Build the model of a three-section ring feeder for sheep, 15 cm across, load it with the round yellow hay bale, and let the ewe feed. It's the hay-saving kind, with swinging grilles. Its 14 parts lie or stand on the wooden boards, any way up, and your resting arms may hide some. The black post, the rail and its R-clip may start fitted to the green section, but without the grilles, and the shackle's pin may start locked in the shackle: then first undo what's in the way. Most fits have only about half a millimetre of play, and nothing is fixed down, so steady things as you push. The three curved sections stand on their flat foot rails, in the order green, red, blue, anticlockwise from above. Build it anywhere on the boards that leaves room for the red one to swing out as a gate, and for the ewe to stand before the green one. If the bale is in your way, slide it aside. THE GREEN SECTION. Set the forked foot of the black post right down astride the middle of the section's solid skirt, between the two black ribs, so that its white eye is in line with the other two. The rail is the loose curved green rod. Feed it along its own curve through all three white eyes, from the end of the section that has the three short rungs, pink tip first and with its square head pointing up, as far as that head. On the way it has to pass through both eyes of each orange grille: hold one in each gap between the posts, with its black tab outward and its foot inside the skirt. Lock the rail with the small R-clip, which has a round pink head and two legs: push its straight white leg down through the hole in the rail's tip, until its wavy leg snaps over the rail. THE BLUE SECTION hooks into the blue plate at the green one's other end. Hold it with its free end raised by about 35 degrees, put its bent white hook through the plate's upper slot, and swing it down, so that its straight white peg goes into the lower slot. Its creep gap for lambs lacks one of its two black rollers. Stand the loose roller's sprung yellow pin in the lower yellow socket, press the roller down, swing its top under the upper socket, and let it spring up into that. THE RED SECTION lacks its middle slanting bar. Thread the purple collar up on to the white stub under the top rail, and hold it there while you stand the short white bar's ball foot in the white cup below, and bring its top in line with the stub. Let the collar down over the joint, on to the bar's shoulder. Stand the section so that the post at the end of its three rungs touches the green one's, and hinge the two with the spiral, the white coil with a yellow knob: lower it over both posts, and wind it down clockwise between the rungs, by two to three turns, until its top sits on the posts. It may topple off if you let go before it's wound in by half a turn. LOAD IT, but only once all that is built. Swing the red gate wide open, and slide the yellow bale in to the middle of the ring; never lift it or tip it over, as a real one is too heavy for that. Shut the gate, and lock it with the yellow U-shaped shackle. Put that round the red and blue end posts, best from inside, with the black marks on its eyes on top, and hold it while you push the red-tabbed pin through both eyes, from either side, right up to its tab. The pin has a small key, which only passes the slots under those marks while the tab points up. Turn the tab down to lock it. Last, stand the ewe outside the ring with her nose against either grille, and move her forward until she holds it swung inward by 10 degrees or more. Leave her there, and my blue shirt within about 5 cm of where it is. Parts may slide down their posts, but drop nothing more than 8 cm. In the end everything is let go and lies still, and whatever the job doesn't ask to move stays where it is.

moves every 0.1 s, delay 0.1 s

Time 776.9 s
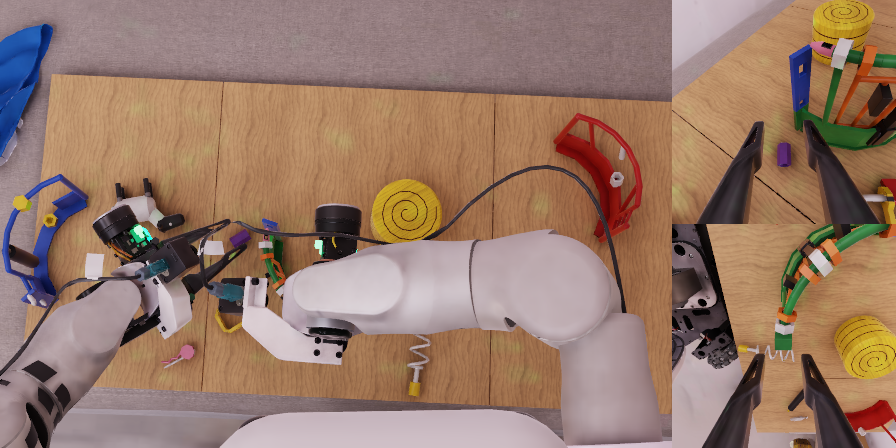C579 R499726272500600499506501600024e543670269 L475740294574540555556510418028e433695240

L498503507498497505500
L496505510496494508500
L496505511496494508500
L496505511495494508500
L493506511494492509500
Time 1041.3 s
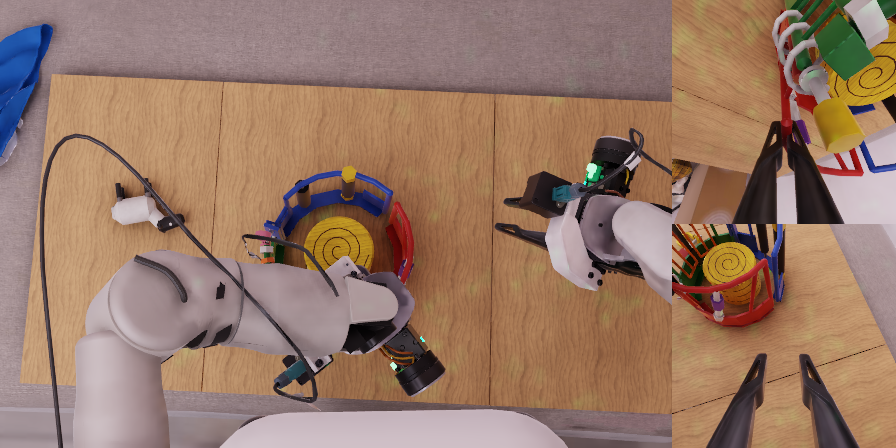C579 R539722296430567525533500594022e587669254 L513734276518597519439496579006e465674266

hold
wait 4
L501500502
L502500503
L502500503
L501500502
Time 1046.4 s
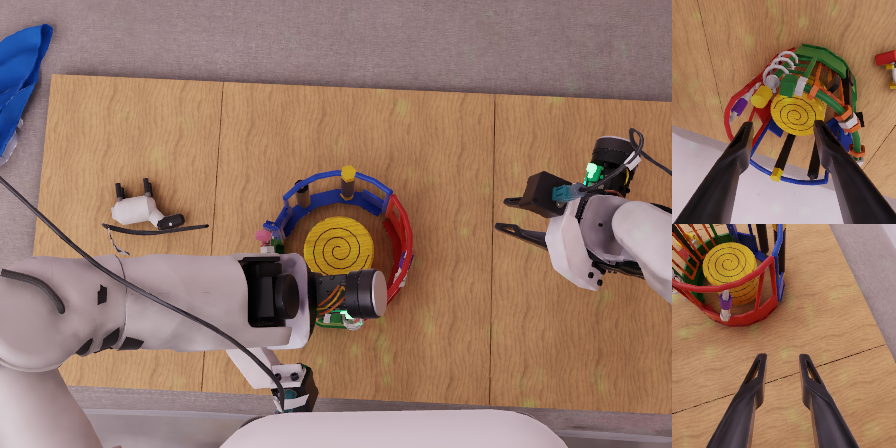C579 R539721296430567525533500594022e587669254 L498722273532594506406533492041e446662262

L489500499494483495500
L490501498493483495500
L491500498493483494500e492493495
L490500499493483494500e493490495
L488501500494483496500
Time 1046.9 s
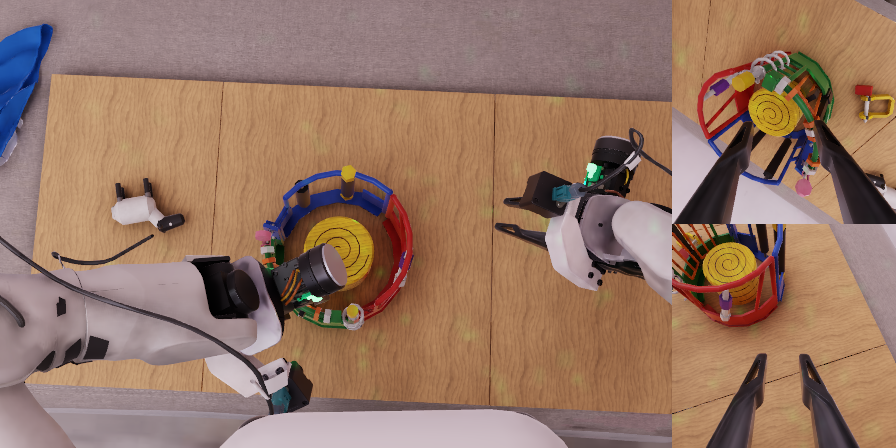C579 R539721296430567525533500594022e587669254 L493723272540592506417539460041e440662259

L490502500494483495500
L490502499493483495500
L490502498493483495500
L490503498493483495500
L489503499493483495500
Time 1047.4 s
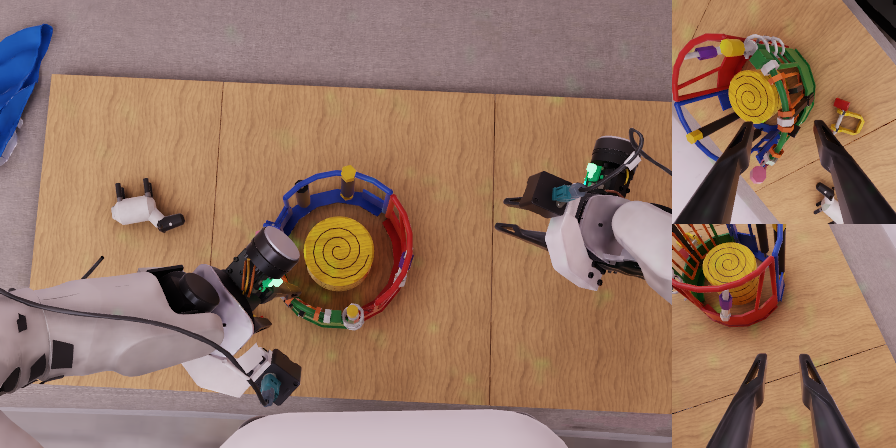C579 R539721296430567525533500594022e587669254 L488723272546589509438539432041e434662254

L489503499493483495500
L490503499493483495500
L490503498493483495500
L490503498493482495500
L490503499493482495500
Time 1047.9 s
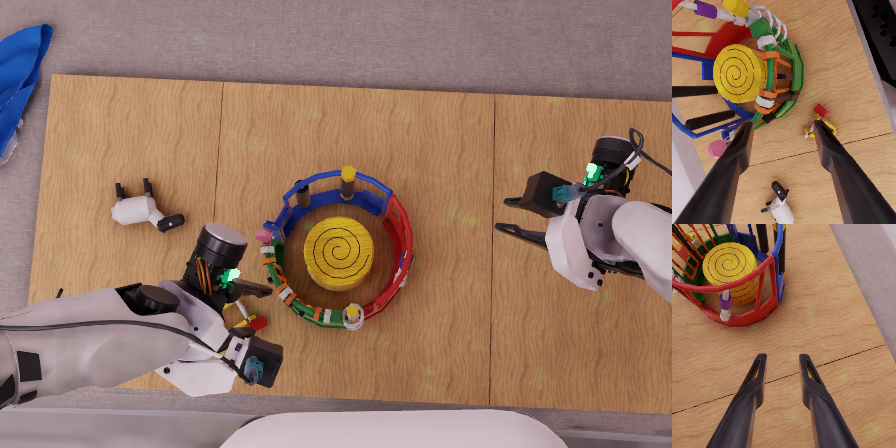C579 R539721296430567525533500594022e587669254 L483724271551585513466534412041e429664249

L489505499493483495500
L489507499493483495500
L490509499493484495500
L490511499493484495500
L493508499495489497500
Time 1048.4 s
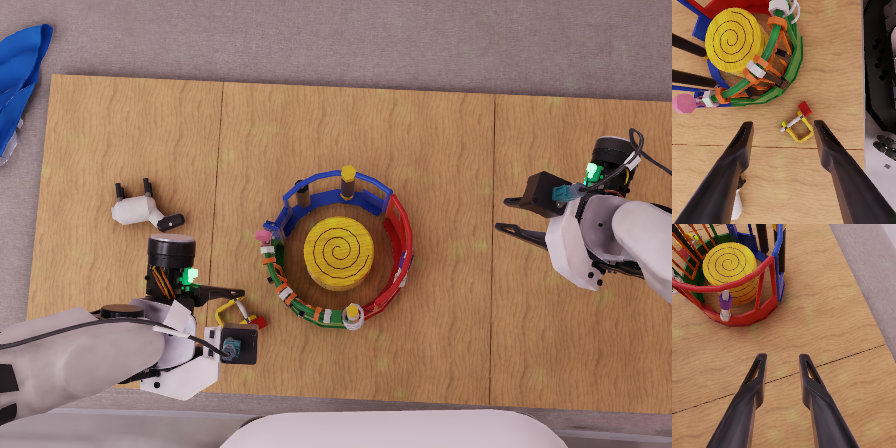C579 R539721296430567525533500594022e587669254 L478728271554582518497524403041e425666244

L495509499496492498500
L494511500496490497500
L493513499496489497500
L495509499497493498500
L496510500497494498500
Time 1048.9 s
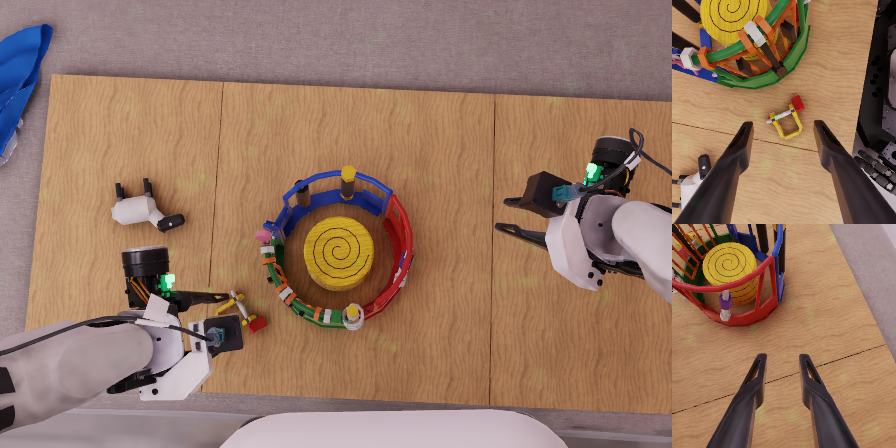C579 R539721296430567525533500594022e587669254 L475733270555581522515517402041e425669243

L496513500497493498500
L496515499497492498500
L495514499497492498500
L496511499498494498500
L497511500498494498500
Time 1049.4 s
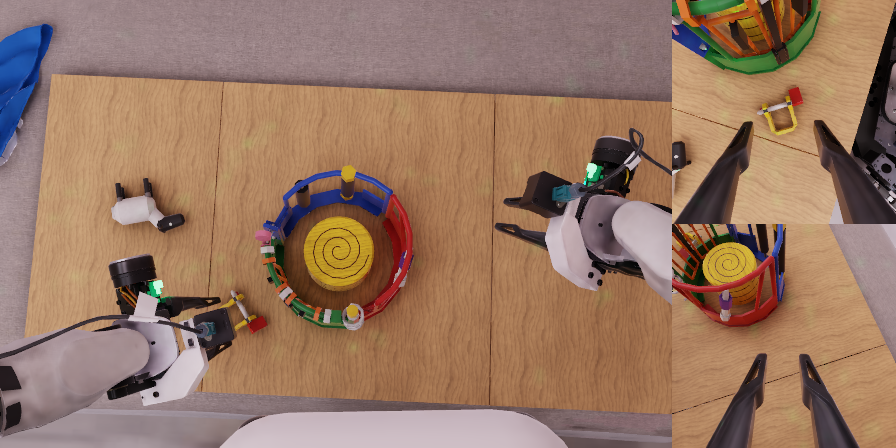C579 R539721296430567525533500594022e587669254 L473739270555580525528511405041e425673243

L496512500497494498500
L496512500497494498500
L497510500498495498500
L498509500499495499500
L498508500499495499500
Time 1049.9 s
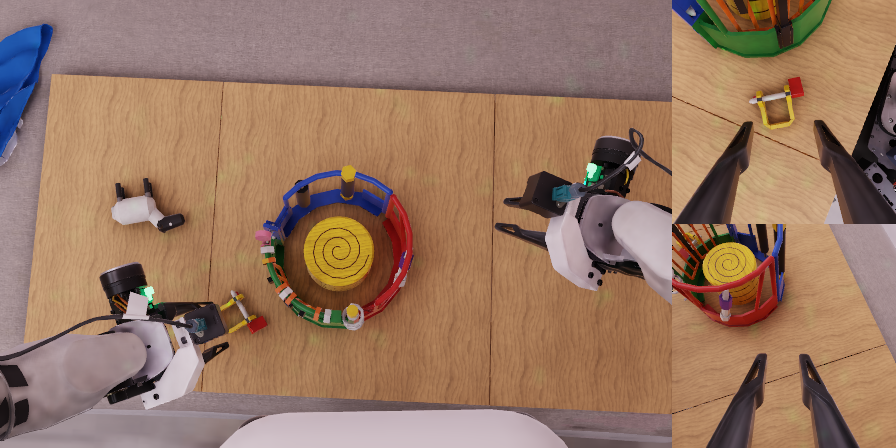C579 R539721296430567525533500594022e587669254 L471744270555579527537506407041e426676244

L498506500499497499500
L498506501499497499500
L499506501499497499500
L499505501499497499500
L499505501499497499500
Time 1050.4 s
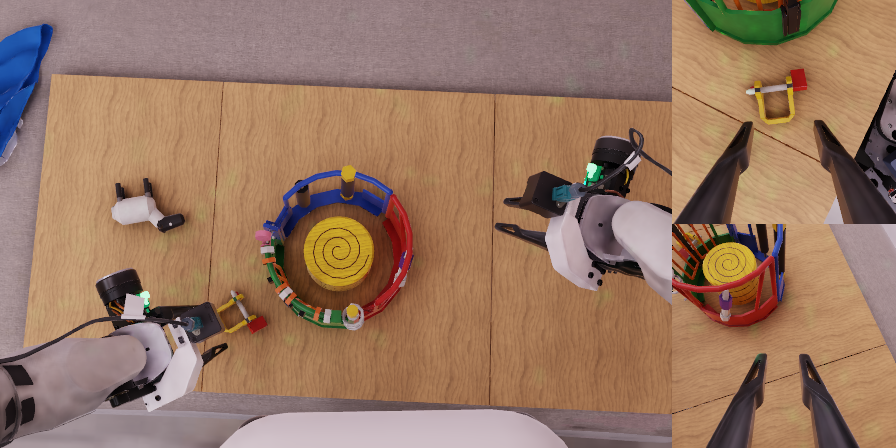C579 R539721296430567525533500594022e587669254 L470748270554579528543503410041e427678244

L499505501499497499500
L499504501
L499503501500498499500
L499503501500497499500
L499503501
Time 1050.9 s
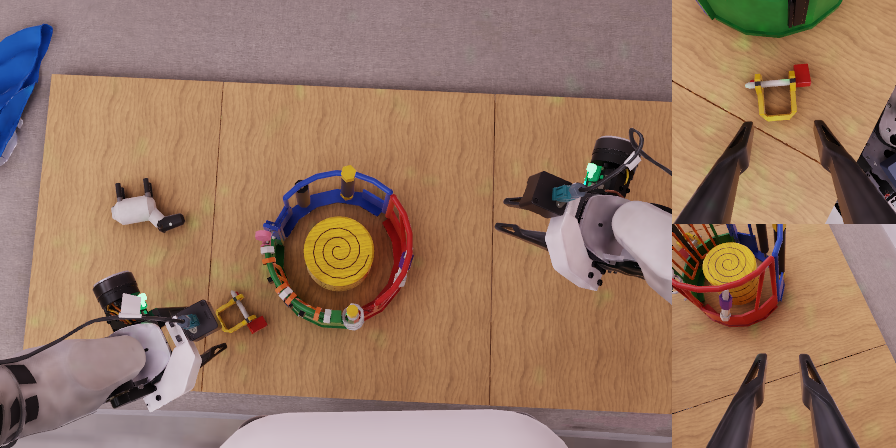C579 R539721296430567525533500594022e587669254 L469750270554579529547501412041e427680244

L499503501499498499500
L499503501
L500503500
L500503500500498499500
L499503501
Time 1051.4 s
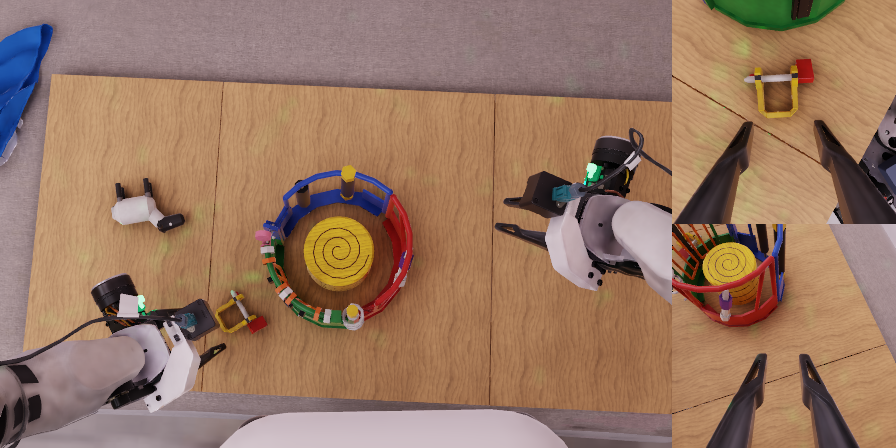C579 R539721296430567525533500594022e587669254 L469751270554579530549499413041e428681244

L499503501500498500500
L499503501499498500500
L499503501
L500502501500499499500
hold
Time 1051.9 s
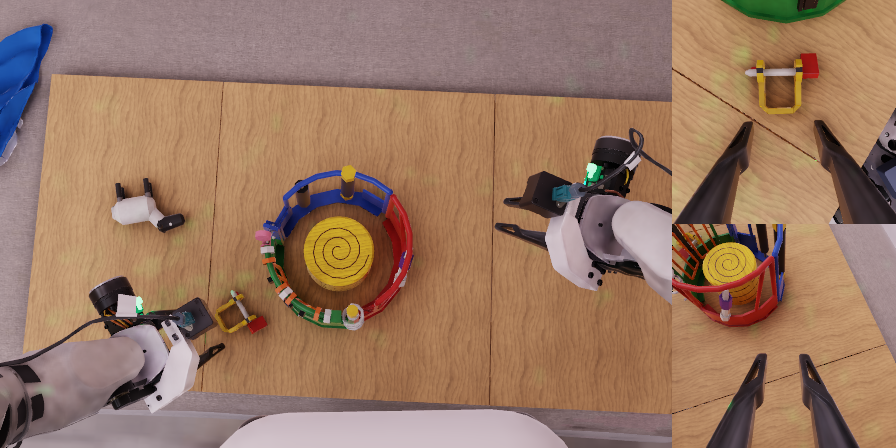C579 R539721296430567525533500594022e587669254 L468753270554579530552498414041e428682244

hold
hold
hold
L503504503
L506508506
L508509506501499500500
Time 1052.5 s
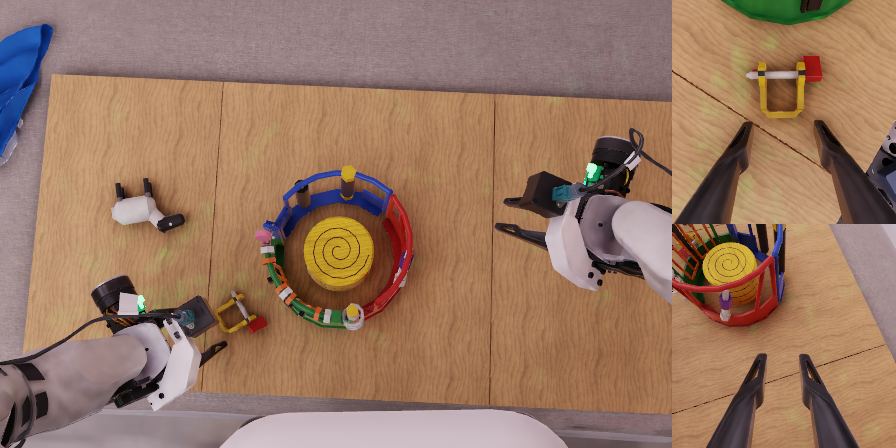C579 R539721296430567525533500594022e587669254 L469754271554578531552498415041e429683244

L505505503
L504504502
L504506503
L503504502500500500460
L501501500500500500460
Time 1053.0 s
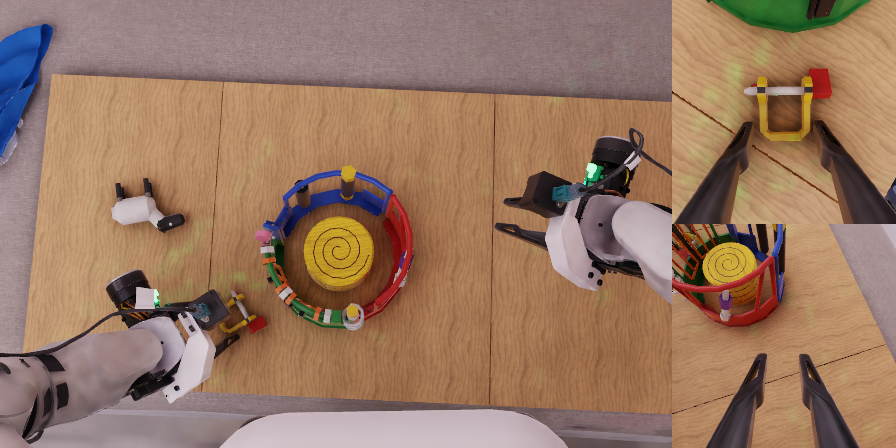C579 R539721296430567525533500594022e587669254 L472757272554578532553499415035e432686246

L500500500500500500472
L500500500500500500472
L499500500500500500472
L499494500
L500488500
L500487501
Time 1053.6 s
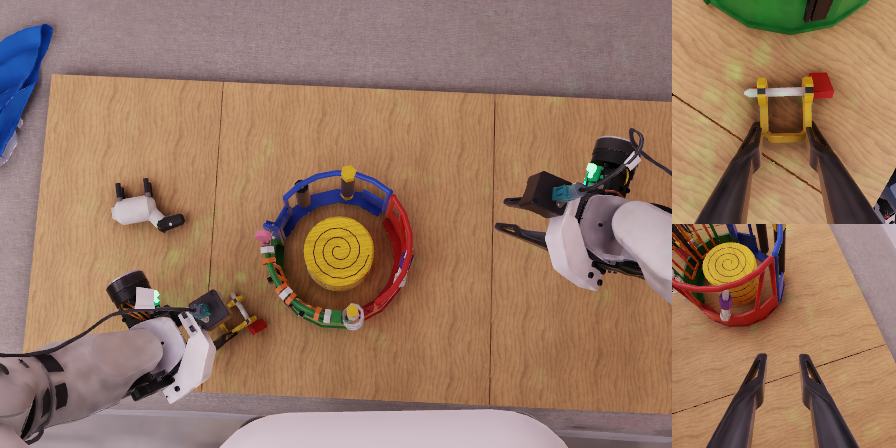C579 R539721296430567525533500594022e587669254 L472756272554578532553498415029e432685246

L499487501
L499486501
L499486501
L499486500
L499491500
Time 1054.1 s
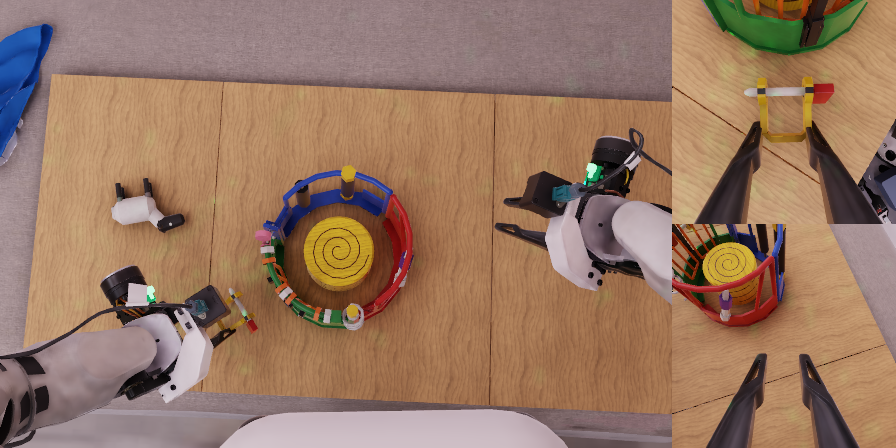C579 R539721296430567525533500594022e587669254 L472749272554578532553498415029e429681245

L499497500
hold
hold
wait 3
R498500500498502503510 L501494501
R496499500495505506510 L503489502
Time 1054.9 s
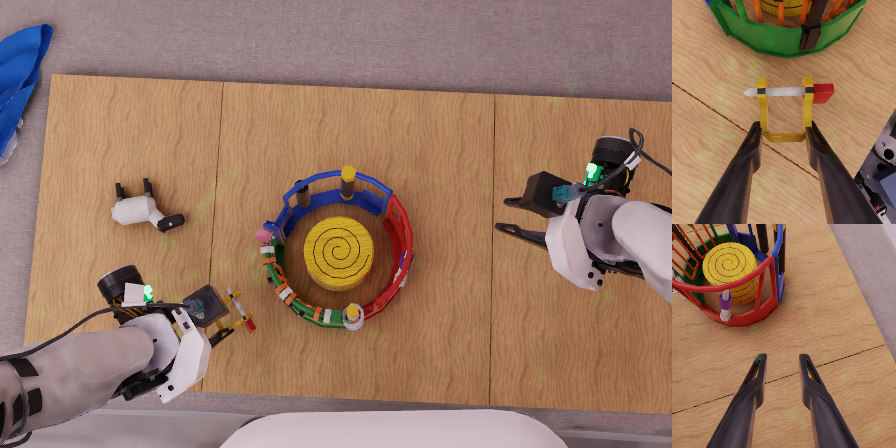C579 R539721296429566525534501594024e587669254 L472747272554578532553499415029e428679244

R496500499494505508506 L504486503500500501490
R497500499496504506500 L503489503
R497500499495504505500 L503488504
R496500499494504507500 L504487503
R496500498494505508500 L504485504500499500490
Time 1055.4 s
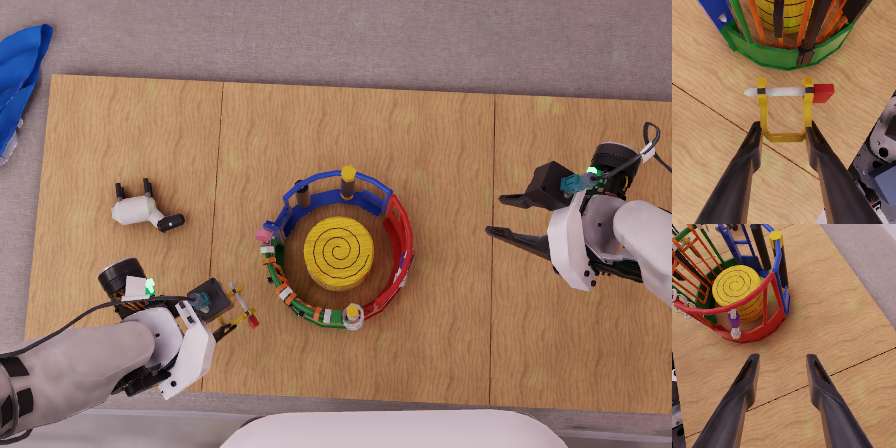C579 R537721296424560525541514590031e586670254 L473741273553579531552499415029e426676244

R497500499495504506500 L503489503
R497500499495504506500 L503489503
R496500499495504507500 L504487503
R496500499494505507500 L505485504
R497500499495504505500 L504488503
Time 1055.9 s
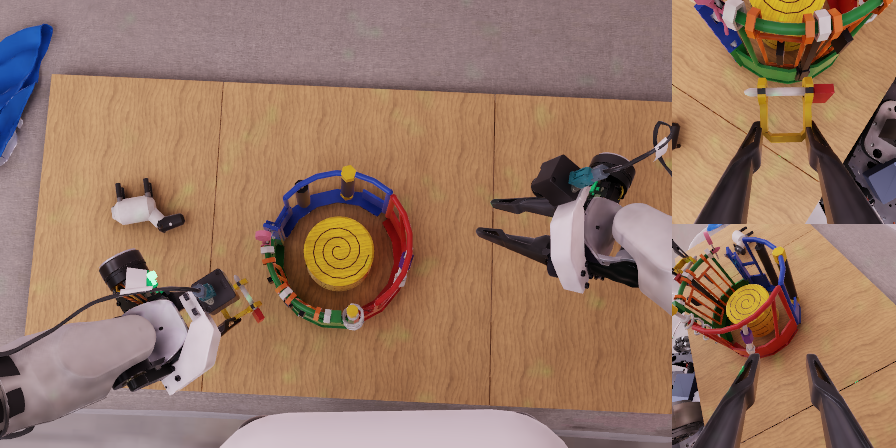C579 R535721295419552526545528585031e586672254 L475735274552579531553499415029e425672243

R497500499495504505500 L503489503500499500490
R496500499494504507500 L504487503
R495500498494504508500 L504485504
R497500499496504506500 L503488503
R497500499495504506500 L505490504500499500490
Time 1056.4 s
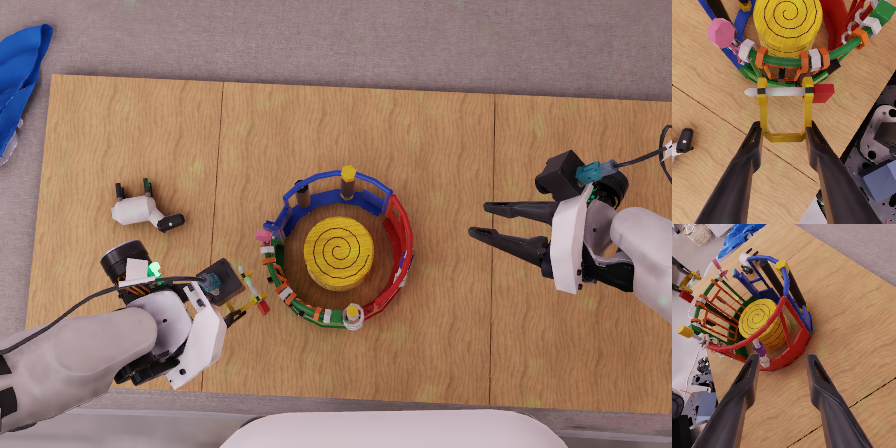C579 R534720295416546528548541578031e586674253 L477729276552580532554499416029e425670243

R495500499494505507500 L508490505
R495500499494505508500 L510488506500499500490
R496500498495503506500 L507491505
R496500498495503506500 L507491505500500500490
R496500499494504507500 L508490505499500501490
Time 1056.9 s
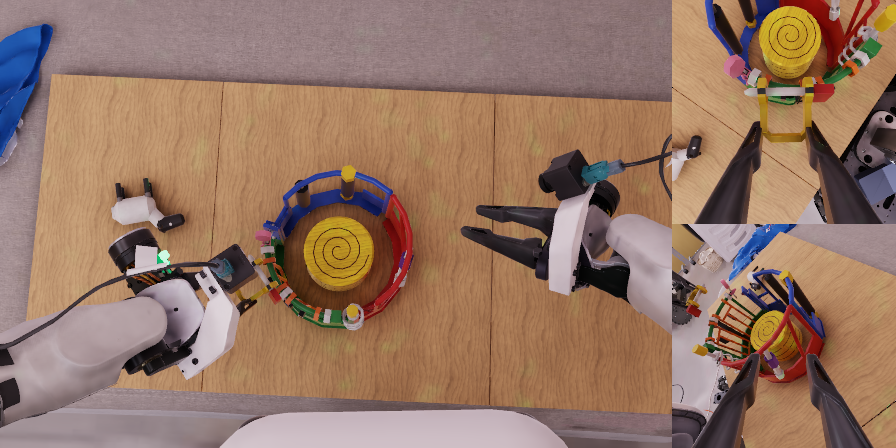C579 R532720295413539531548554569031e586675253 L480724278550580532556499417029e426668245

R495500498494505508500 L510488506
R497500499496504506500 L507491504
R496500498495503506500 L509496505500499500490
R496499499494504507500 L512499507499498501490
R496500499494505507500 L513499508
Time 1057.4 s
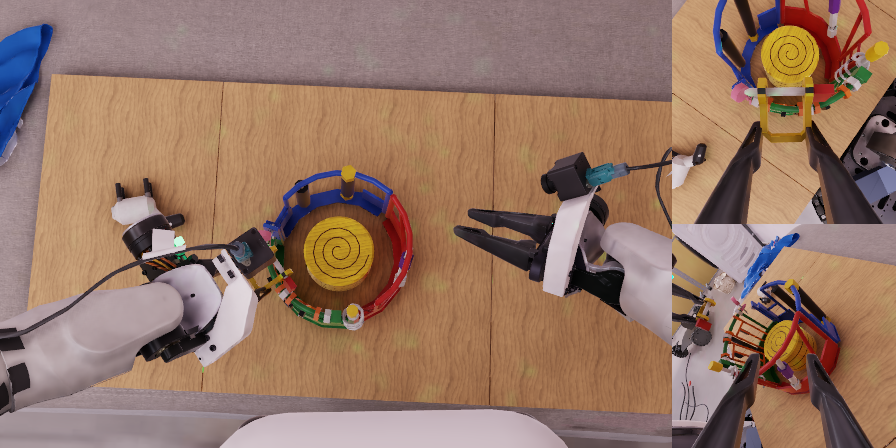C579 R530720295411531534546566560031e585677253 L484721281549581532557498418029e428667248

R496500498495504506500 L510499507
R496500498495503506500 L510499507500499501490
R496500499494504507500 L512499508
R495500499494505508500 L513498508499499501490
R496500498496504506500e501508495 L510499506
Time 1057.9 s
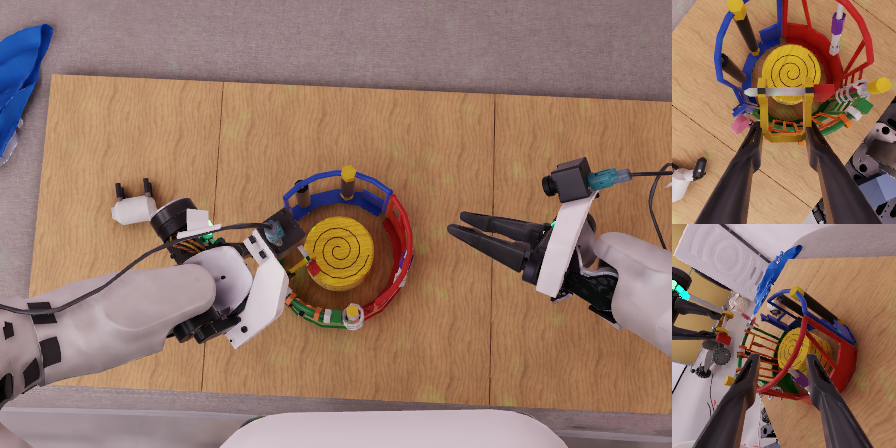C579 R529720294411525539542576549031e585679253 L489720284546583532558499419029e433668253

R496499498495503506500e501509495 L510499506500499500490
R497500498494504507500 L512499508500498500490
R496500498494505508500 L513499508499499501490
R496500498495504507500 L510500506
R496500499495504506500 L510499506500499500490e508506505
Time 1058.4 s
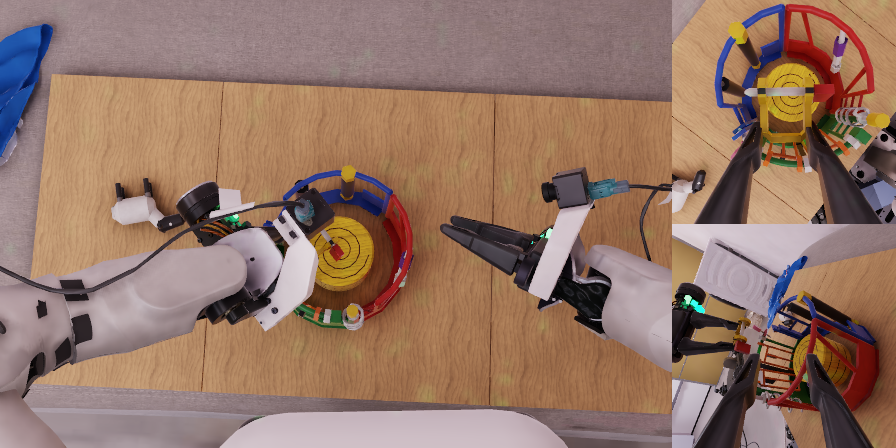C579 R527720294412518544536585538031e585682251 L494720288544584532560499420029e438668257

R496499499494504507500 L512499507499498501490
R496500498494504508500 L514500507
R497500498496504506500 L511500506
R496500498495504506500 L510499506499499500490
R496499499494504507500e500510494 L511499506
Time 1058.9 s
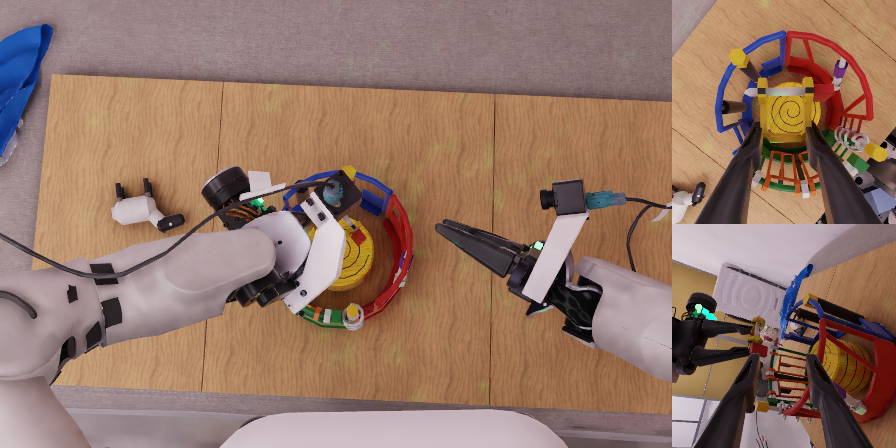C579 R526720294414512550529592527031e585684251 L500720292542585532562499421029e443670260

R496500499495503507500e500511493 L511498507500499501490
R497501498495504506500 L510498506
R498500499497502504500 L507498504
R498500499497502504500 L507498504499499500490
R498500499497503504500 L508498504
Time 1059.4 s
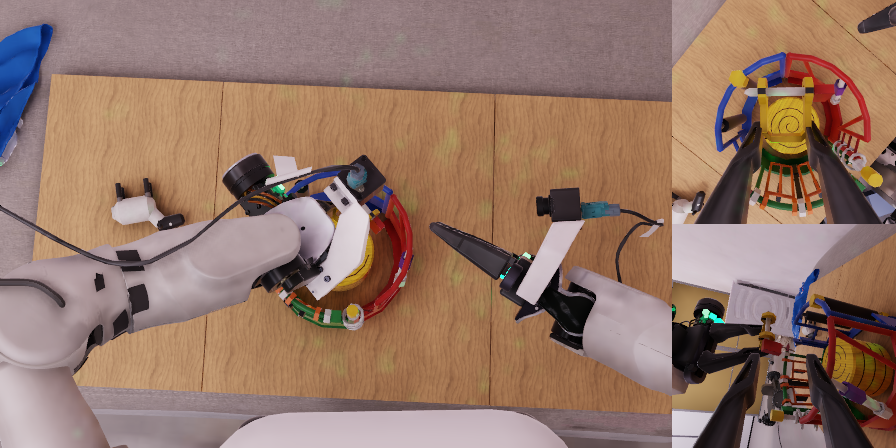C579 R524720293416508554521596519031e584687249 L504720294541586532563499422029e448670263

R498500499497503504500 L508498504
R497500499497502504500e500509493 L506499504
R497500499497502504500e500510492 L506499504499499500490
R498500498497502503500 L506498503
R498500499497501503500 L506498503
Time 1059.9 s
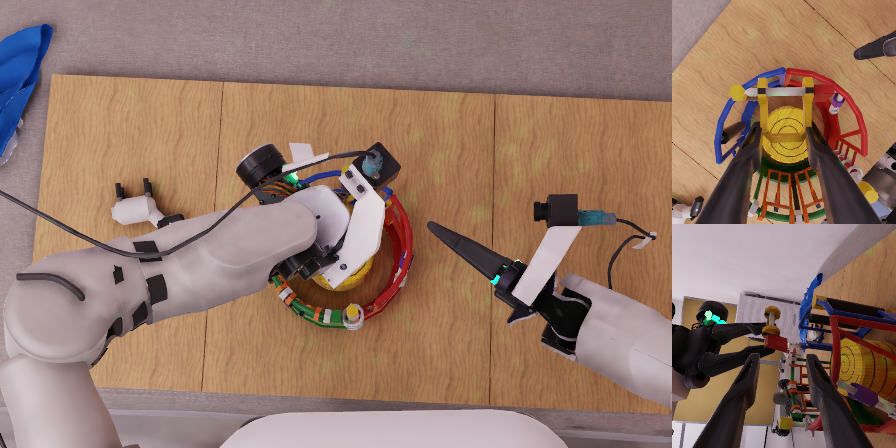C579 R523720293418506557516598513031e584690247 L507719296540586531564499423029e451670264

R499500499498501503500 L505499502
R498500499497503505500 L503499501
R497500500495505506500 L502499500
R496500499494504507500e498511491
R497500498495503506500e498512489
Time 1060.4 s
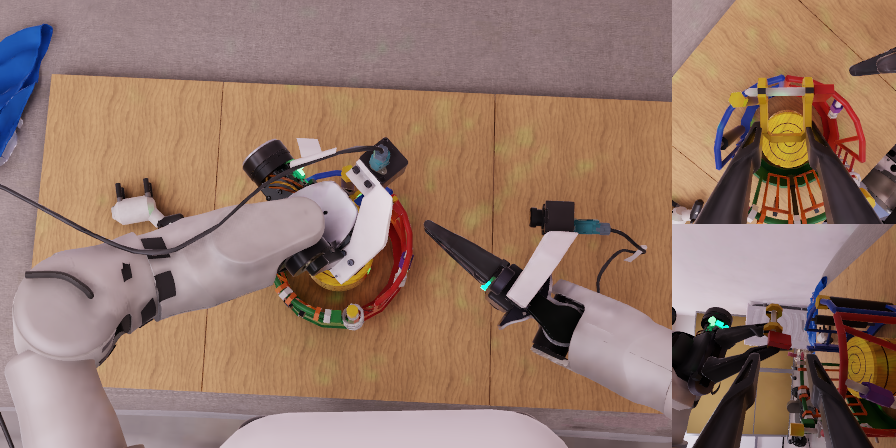C579 R522720293421503561508599506031e583692246 L508719297540586531564499423029e452670264

R497500498495504506500
R496500499495504507500
R496500499495504507500
R497500499495504507500
R498499498497503504500e498509491
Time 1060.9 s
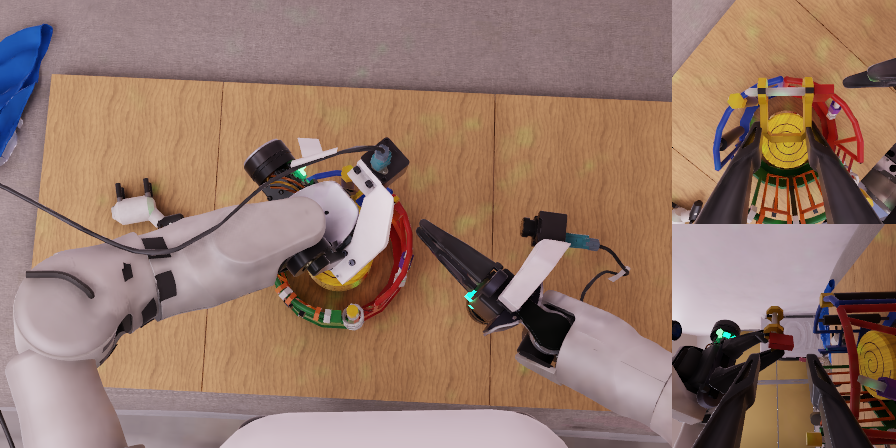C579 R521720293426500567497600496031e582696243 L508719297540586531564498423029e452670264

R498500498496503504500e497511489
R497500498495503506500
R496500499495504507500
R497500499495504507500
R498500499497502505500
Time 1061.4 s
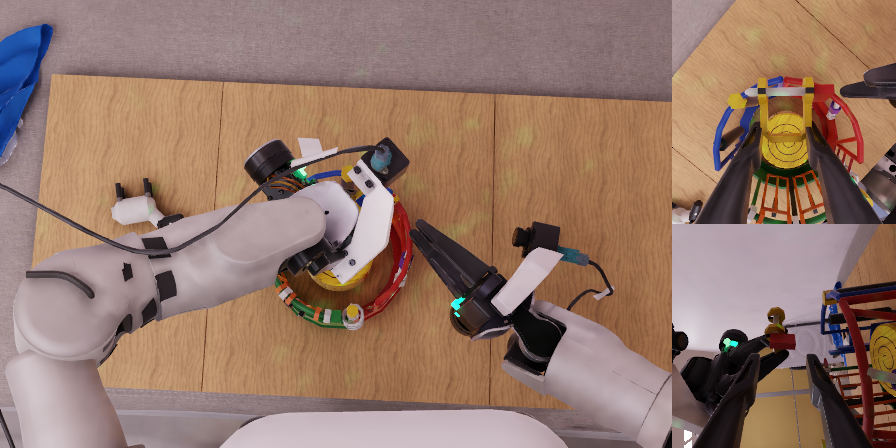C579 R520720292430499571487599489031e581700240 L508719297540586531564498423029e452670264

Re497507492
Re498506492
hold
hold
hold
